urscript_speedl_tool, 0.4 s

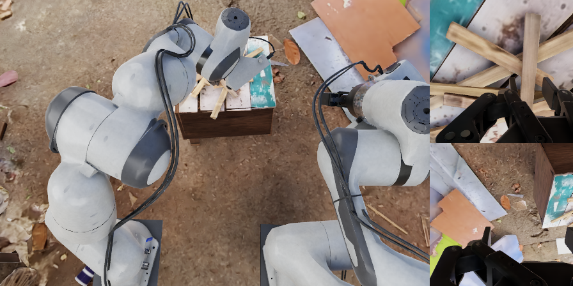R 313 763 369, 3 88 48, -100 0 5, 88. L 16 1025 569, -9 99 8, -76 -1 -65, 36. Camera 1402, 0 95 32, 100 1 0

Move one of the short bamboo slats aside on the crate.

speedl(in_tool([0.000, 0.000, 0.000, 0.00, 0.00, 0.00]), a=5) # right
rq_move(1) # right
speedl(in_tool([0.000, 0.000, -0.001, 0.00, 0.00, 0.00]), a=5) # left
rq_move(151) # left
